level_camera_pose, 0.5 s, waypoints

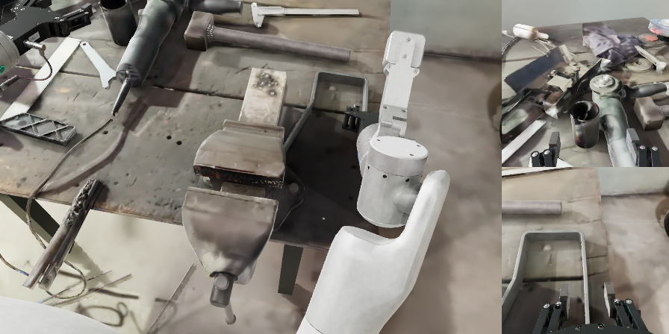R 183 555 438, 15 56 82, 98 0 -18, 37. L -302 453 574, 33 25 91, 94 -1 -34, 71. Camera 626, -1 85 52, 100 2 0
R546639359515556582598500482037 L425613394533525591594499466071

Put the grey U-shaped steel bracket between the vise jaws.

R547648366515556582598500482036 L428609389550529581573537442071
